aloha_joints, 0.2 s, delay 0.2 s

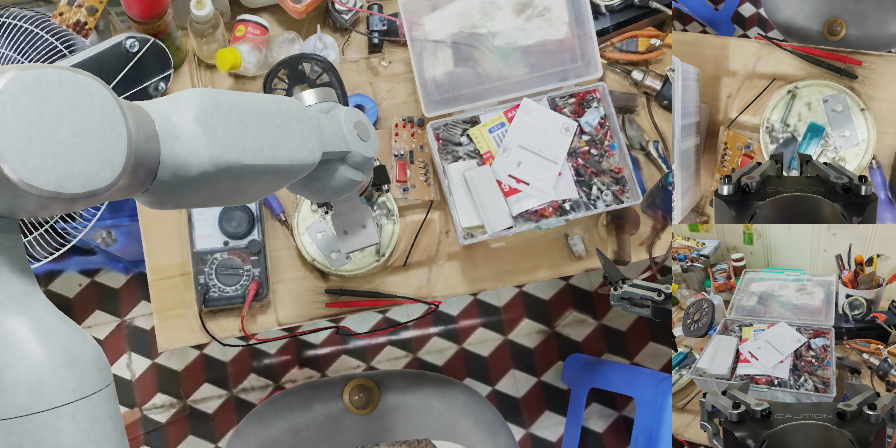R joints -107 80 73 134 12 -34 -47, 296 -331 215, 77 21 -60, 26 -97 -1, 101. L joints 133 86 -67 -96 -15 -1 28, 399 -29 90, 4 -16 -99, -19 97 -16, 15. Camera 168 34 1165, 19 -2 -98, -12 -99 0
[2.316, 1.508, -1.161, -1.682, -0.257, -0.016, 0.483, 0.15, -1.873, 1.402, 1.282, 2.344, 0.215, -0.602, -0.813, 1.00]

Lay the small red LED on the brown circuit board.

[2.369, 1.507, -1.206, -1.541, 0.026, -0.274, 0.516, 0.15, -1.873, 1.402, 1.282, 2.344, 0.215, -0.602, -0.813, 1.00]
